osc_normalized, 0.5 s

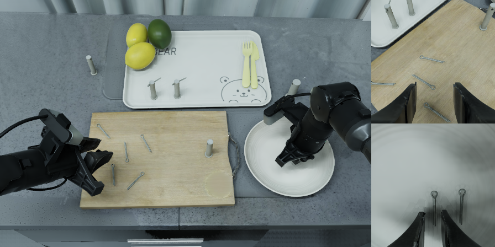R 333 -222 25, 1 0 -100, 64 -77 0, 14. L 277 181 138, 54 -52 -66, -69 -72 0, 31. Camera 5 11 705, 51 2 -86, 3 -100 -1

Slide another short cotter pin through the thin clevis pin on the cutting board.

[-0.007, -0.003, -0.019, 0.000, 0.000, 0.000, 0.73, -0.002, -0.002, 0.000, 0.000, 0.000, 0.000, 0.36]
